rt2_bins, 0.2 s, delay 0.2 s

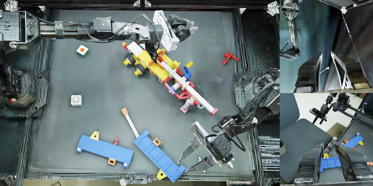R -289 -123 227, -54 74 -40, 76 63 14, 25. L 131 -160 292, 24 -94 -25, 92 31 -25, 20. Camera -362 5 993, 35 0 -93, 1 -100 0

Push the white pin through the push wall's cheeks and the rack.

0 118 117 119 117 119 154 151 119 129 126 119 149 145 172
